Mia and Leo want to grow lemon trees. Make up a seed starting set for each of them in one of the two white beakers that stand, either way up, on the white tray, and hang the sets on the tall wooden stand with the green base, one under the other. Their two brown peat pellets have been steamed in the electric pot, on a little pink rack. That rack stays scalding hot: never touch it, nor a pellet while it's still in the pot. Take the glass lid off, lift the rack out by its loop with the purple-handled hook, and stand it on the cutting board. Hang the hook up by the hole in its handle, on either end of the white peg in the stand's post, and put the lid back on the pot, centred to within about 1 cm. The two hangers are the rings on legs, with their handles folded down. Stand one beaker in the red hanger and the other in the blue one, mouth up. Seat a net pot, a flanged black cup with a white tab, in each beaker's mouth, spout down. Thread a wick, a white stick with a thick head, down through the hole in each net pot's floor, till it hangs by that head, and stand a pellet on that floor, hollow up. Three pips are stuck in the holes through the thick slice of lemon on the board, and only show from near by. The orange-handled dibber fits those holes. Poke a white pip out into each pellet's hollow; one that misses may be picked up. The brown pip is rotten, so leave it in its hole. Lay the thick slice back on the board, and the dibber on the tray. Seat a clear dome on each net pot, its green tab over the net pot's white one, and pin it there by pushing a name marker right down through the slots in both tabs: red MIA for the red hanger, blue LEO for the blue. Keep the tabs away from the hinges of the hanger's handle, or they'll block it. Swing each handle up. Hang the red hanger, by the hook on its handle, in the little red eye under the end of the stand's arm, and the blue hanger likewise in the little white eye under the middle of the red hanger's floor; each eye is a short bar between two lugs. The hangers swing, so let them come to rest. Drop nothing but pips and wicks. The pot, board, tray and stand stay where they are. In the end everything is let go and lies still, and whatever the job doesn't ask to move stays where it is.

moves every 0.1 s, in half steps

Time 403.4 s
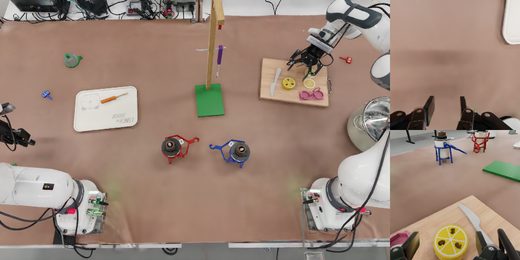C569 R616743414443554438427501568078e656650353 L315741326532593485594469512036e355595280

L466476462488478510500
L460476460488478512500
L456476456488476512500
L464478464490478510500
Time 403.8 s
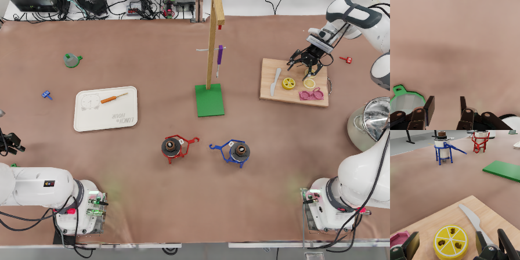C569 R616743414443554438427501568078e656650353 L307740318528594480594478527036e355595278

L458478460488476512500
L456478456486476514500
L460480460488480514500
L462482462490482514500
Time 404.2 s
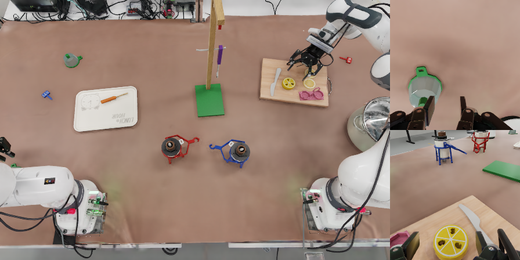C569 R616743414443554438427501568078e656650353 L299738311524594476590488541036e355595277

L468486468492484512500
L472486474492486510500
L478488478494488508500
L482490482494492506500
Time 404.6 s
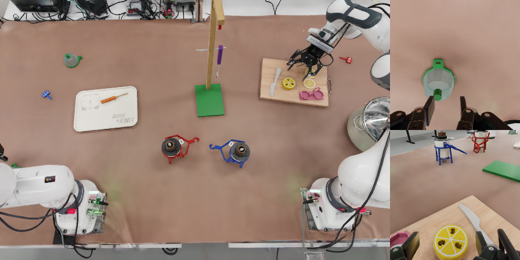C569 R616743414443554438427501568078e656650353 L294737306521594474587494549036e355595276

L486492484494494506500
L486492486494496506500
L488494486494496506500
L486494486496496504500
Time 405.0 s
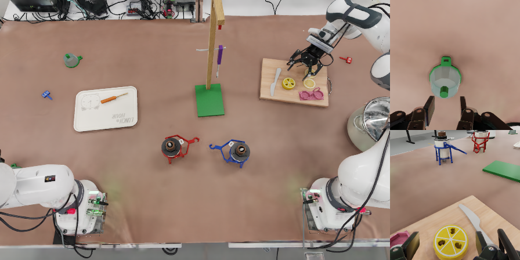C569 R616743414443554438427501568078e656650353 L292737304519594473585498553036e355595276

L486494486496496504500
L488494488
L492496490
L496498494
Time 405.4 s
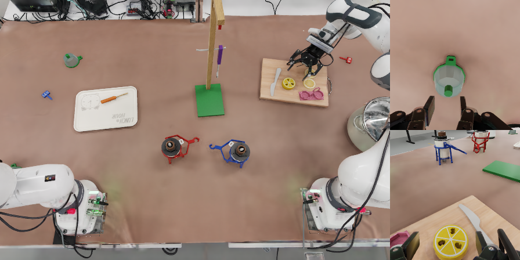C569 R616743414443554438427501568078e656650353 L290736303519594473583499555036e355595276

L498498494
L498498496
L498498496
hold
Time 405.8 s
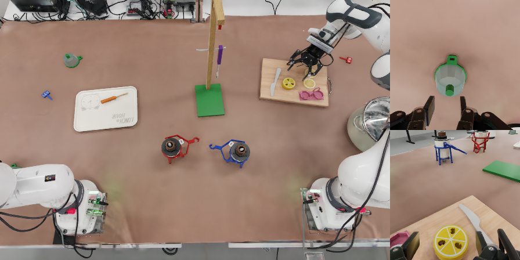C569 R616743414443554438427501568078e656650353 L290736302518594472584500555036e355595276

hold
hold
hold
hold
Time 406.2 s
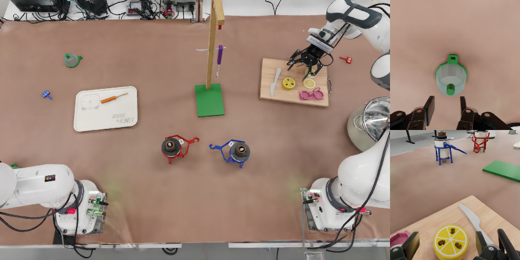C569 R616743414443554438427501568078e656650353 L290736302518594471584500554036e354595276

hold
hold
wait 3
L504512496500504500500
L508524492500508500500
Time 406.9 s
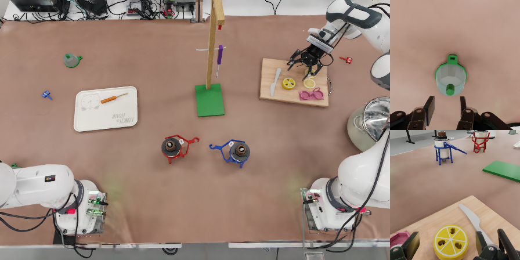C569 R616743414443554438427500568078e656650353 L290736302518594471584501554036e354595276

L512540486500512500500
L516554482500516500500
L512550486502516500500
L510546486502514500500
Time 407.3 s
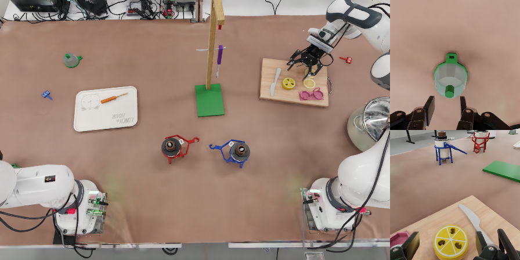C569 R616743414443554438427500568078e656650353 L291741300517593469586502551036e354595279

L508542488504512500500
L506534494504510500500
L506534494506508500500
L508534496506506498500
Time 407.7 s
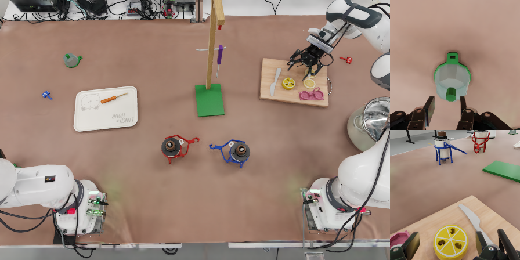C569 R616743414443554438427500568078e656650353 L291744299515593467588503548036e353595283

L508534496506504498500
L510536496506504498500
L512536498508502498500
L514536500508502496500
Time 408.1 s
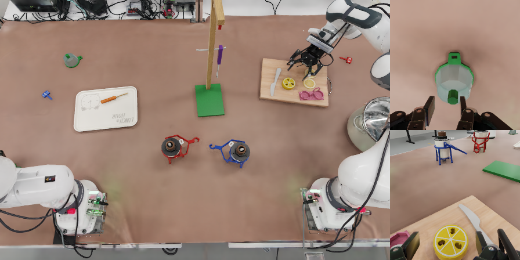C569 R616743414443554438427500568078e656650353 L291746297514593466588504547036e353596286

L514532502508500496500
L512526502508500496500
L510522504508502498500
L510520506510502498500
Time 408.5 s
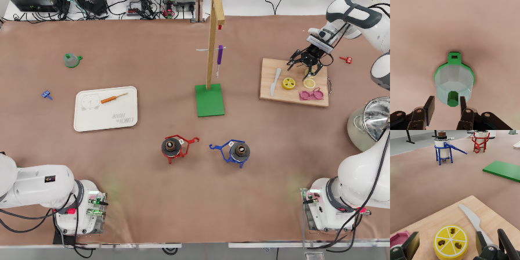C569 R616743414443554438427500568078e656650353 L291748297514593466588504547036e352596289

L512518508510502498500
L512518508510502496500
L512514504508500496500
L506510502
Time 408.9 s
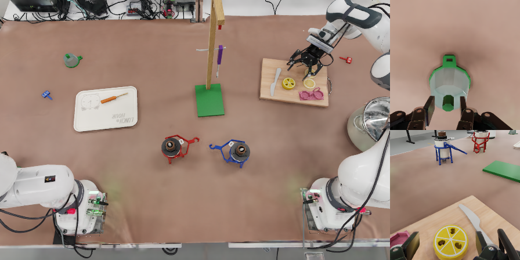C569 R616743414443554438427500568078e656650353 L293750298515594469589501547036e352596289

L502506498
L498502498
hold
hold
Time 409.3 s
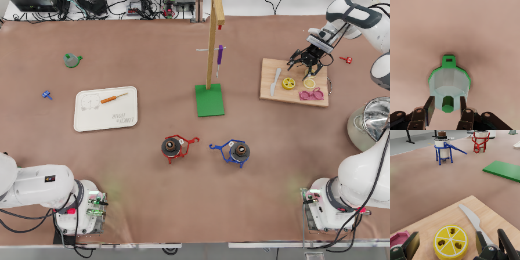C569 R616743414443554438427500568078e656650353 L293750297516594470588500547036e352597290

hold
hold
L500498504
L500498504
L500498504
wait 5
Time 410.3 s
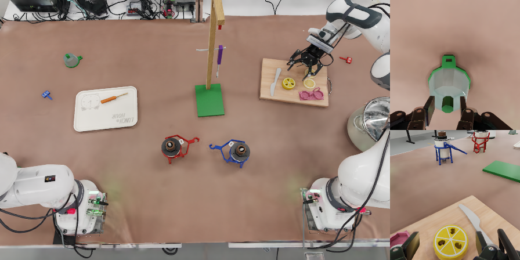C569 R616743414443554438427500568078e656650353 L293750297516594470589500547036e352597290

L498498502500500500464
L500498502500500500464
L500498502500500500464
L500498500500500500480
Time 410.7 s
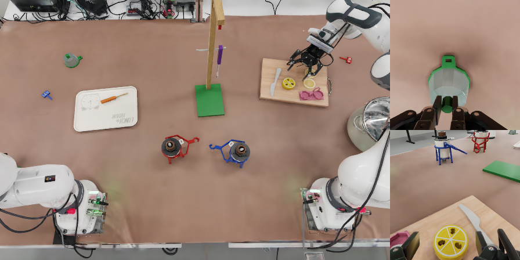C569 R616743414443554438427500568078e656650353 L293750298515594470589500546016e352596290

L500498500500500500484
L500498500500500500484
L500498500500500500484
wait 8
L500482500
L500464500
L504436508500502500490
L508414518502504502490
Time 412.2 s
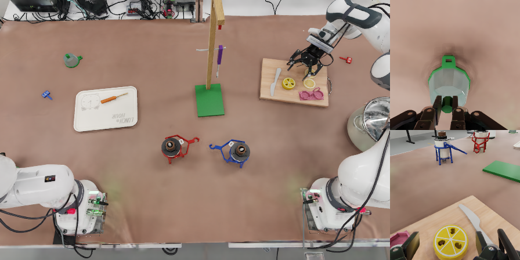C569 R616743414442554438427500568078e656650353 L292746297515593467589501545016e353596284

L524394544504512502490
L537384568506520502490
L557382585506526502490
L569382589506530504490
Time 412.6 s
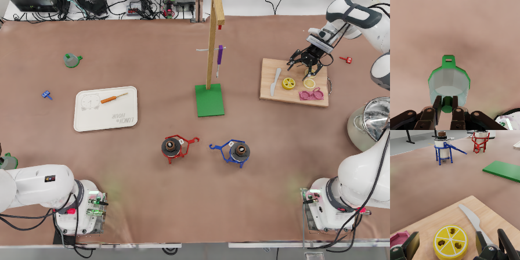C569 R615743414442554438427500568078e656650353 L298730307514594467593499536016e357595265

L583392583502532504490
L593400577500534506490
L591420563500530506490
L588438551500526506490
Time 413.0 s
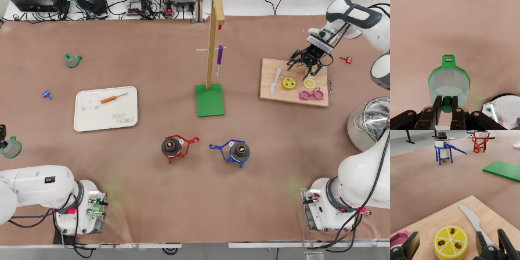C569 R615743414442554438427500568078e656650353 L310714319507594466598500520016e361597252

L586452541500522504490
L572470529500516500490
L580476527500514498490
L588476529502514498490
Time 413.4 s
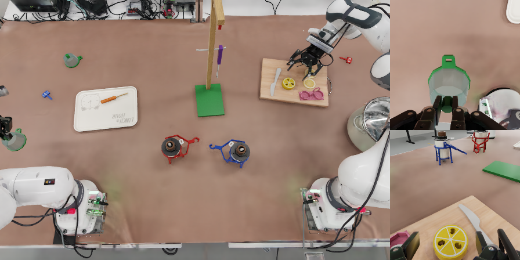C569 R615743414442554438427500568078e656650353 L318708324502594466600502509016e362598248

L600474531502516498490
L586478525502514498490
L590480523502514498490
L594480523500514498490
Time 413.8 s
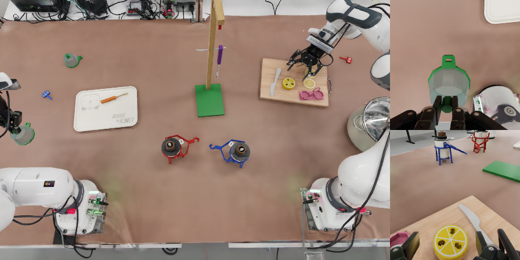C569 R615743414442554438427500568078e656650353 L329703329499594466600502500016e362599246

L604480525500516498490
L588484519500514498490
L590486517500514498490
L594486517500514498490
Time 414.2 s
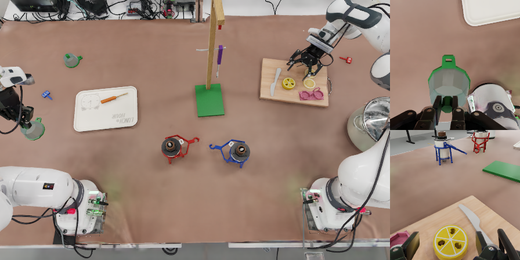C569 R615743414442554438427500568078e656650353 L340700333496594466600501491016e361599245

L604484519500516498490
L588486515500512498490
L590486513500514500490
L592484513500514498490
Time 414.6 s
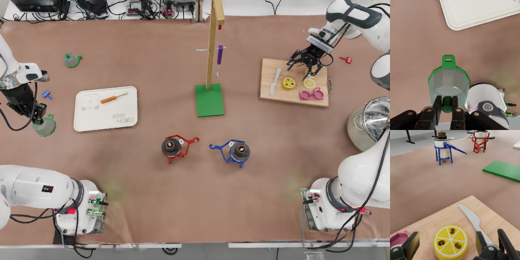C569 R615743414442554438427500568078e656650353 L352698336493594467598501483016e361599245

L602482515500516498490
L586484513500512498490
L588484511498514500490
L592486511498514498490
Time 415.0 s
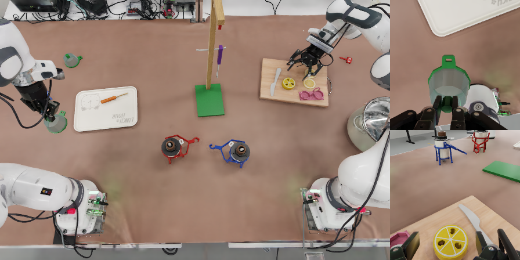C569 R615743414442554438427500568078e656650353 L364696338490594469597501474016e360599246

L602486513498516498490
L586490511496512500490
L588494511496512500490
L594496511494514500490
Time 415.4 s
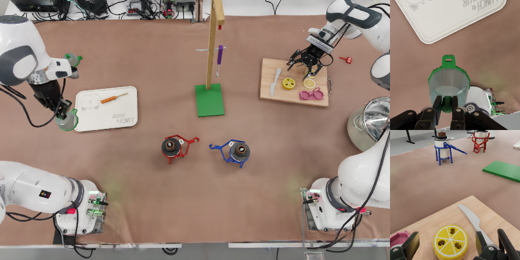C569 R615743414442554438427500568078e656650353 L375693339488595471594501466016e359599247

L604498515494516500490
L588500515494512502490
L592504515492512502490
L596506515492514502490
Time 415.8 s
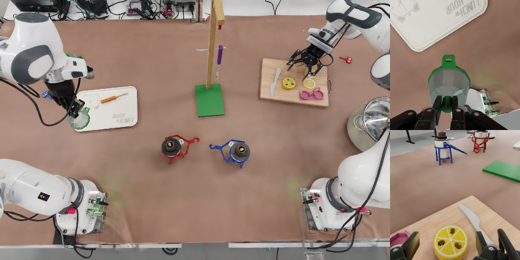C569 R615743414442554438427500568078e656650353 L387692340485595473590502457016e360597251

L606506515492516502490
L592508513494512502490
L596510513494512502490
L600512511494512500490
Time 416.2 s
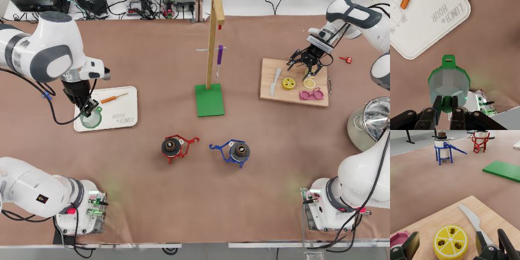C569 R615743414442554438427500568078e656650353 L398691341482595473586502449016e362596256

L610512511494514500490
L596514511496512500490
L600518511496512500490
L604520509496514500490
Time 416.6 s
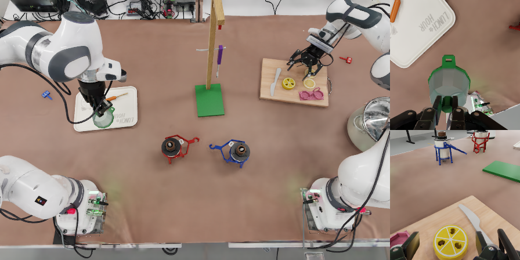C569 R615743414442554438427500568078e656650353 L409691341480595475582502443016e364594260

L614522507496516500490
L598522505496512500490
L602524503496512500490
L604526501494512500490
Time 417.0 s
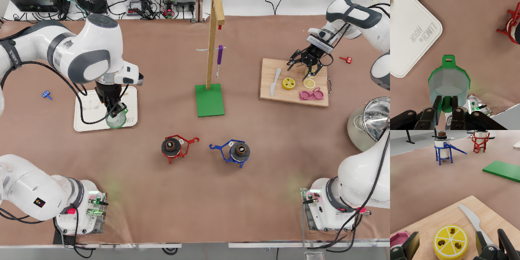C569 R615743414442554438427500568078e656650353 L422692341477594477576503435016e369593267

L614528497494514498490
L598526497496510498490
L600530493496512500490
L604532489496512500490
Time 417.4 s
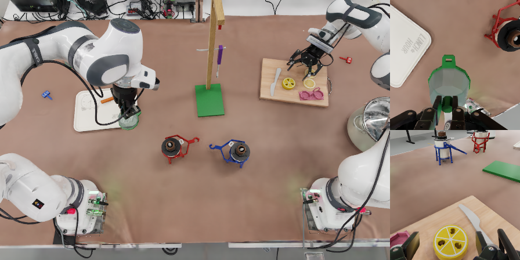C569 R615743414442554438427500568078e656650353 L434693340475594479570503428016e373593272

L612534485496514500490
L598534487494510500490
L598538481494512500490
L600542477494512498490
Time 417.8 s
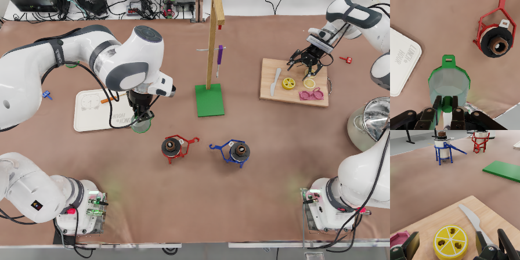C569 R615743414442554438427500568078e656650353 L445695337473594481563503422016e378593277

L606546471496514498490
L592540473496510500490
L588544465496512500490
L586550461496514500490
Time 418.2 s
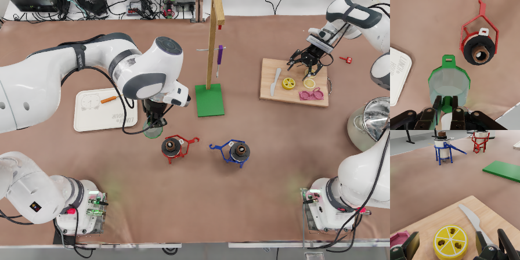C569 R615743414442554438427500568078e656650353 L456698332472594483556502417016e383594281

L586552457496514500490
L570548465496510500490
L560548469498508500490
L550548474498506500490
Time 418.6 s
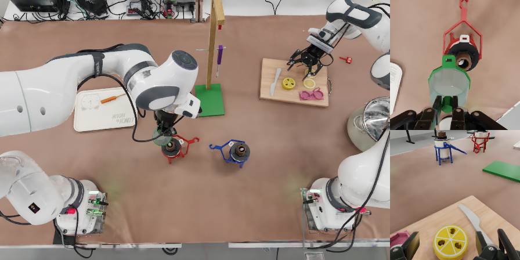C569 R615743414442554438427500568078e656650353 L464702327471594484550501413016e387595284

L544548474498506502490
L540546476
L536542482500504502490
L530542490
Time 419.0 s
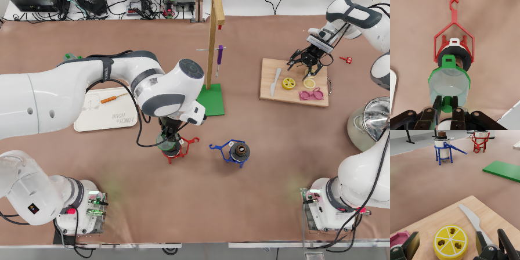C569 R615743414442554438427500568078e656650353 L467706323470594484547500412016e390595285

L524540496
L520542498
L518544500
L516546498
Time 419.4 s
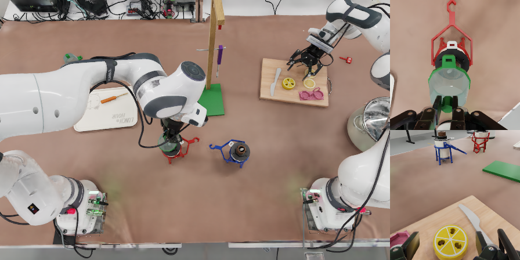C569 R615743414442554438427500568078e656650353 L469708323471594484547500412016e391595286

L514546498
L512540498
L510536498
L510532498
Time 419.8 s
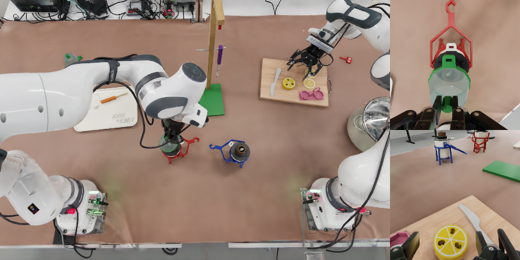C569 R615743414442554438427500568078e656650353 L469709323471594483547499412016e392596287

L510530498
L510528498
L508528498
L506526498
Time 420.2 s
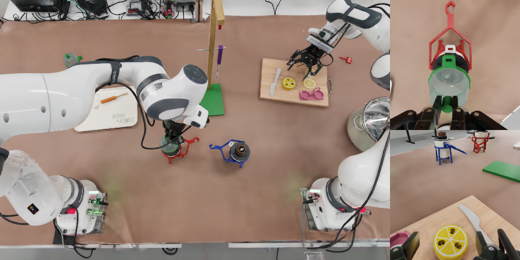C569 R615743414442554438427500568078e656650353 L470711323471594484547500412016e393596287

L502520500
L500512502
L498502504
L498496504
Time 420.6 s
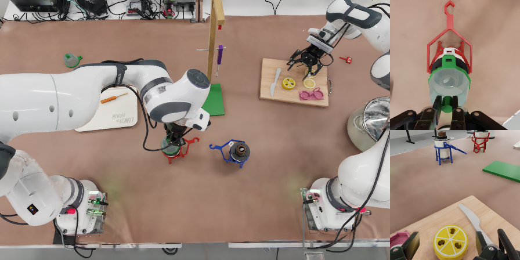C569 R615743414442554438427500568078e656650353 L470714322469594485547501412016e394597289

L498494502
L498494502
L498494502
L498494502
L498494500
L500492500
L500494500
L500494498
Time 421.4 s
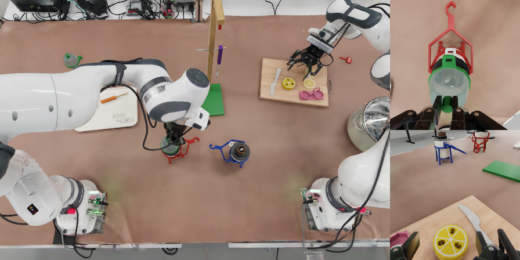C569 R615743414442554438427500568078e656650353 L470713323470594485547501412016e394597289

L498496498
hold
hold
hold
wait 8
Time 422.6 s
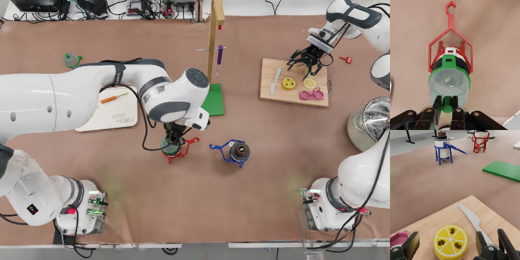C569 R615743414442554438427500568078e656650353 L470713323470594485547501412016e394597288

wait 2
L500510500
L502520500
L502530500
L506534502
L510534504500502496490
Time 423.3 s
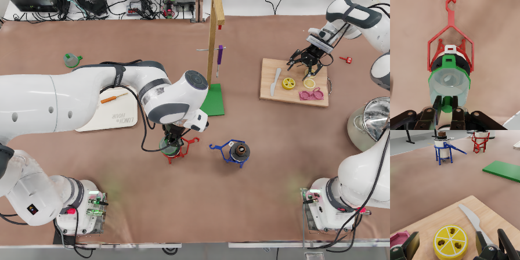C569 R615743414442554438427500568078e656650353 L469715322469594485547501412016e394597288

L514532506
L514532508
L516530508
L516532508
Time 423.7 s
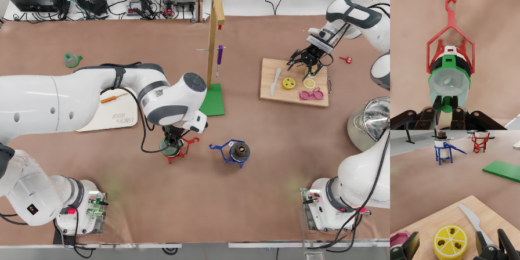C569 R615743414442554438427500568078e656650353 L468717322470594485547501412016e394597288

L516532508
L516534508
L516530508
L516526508
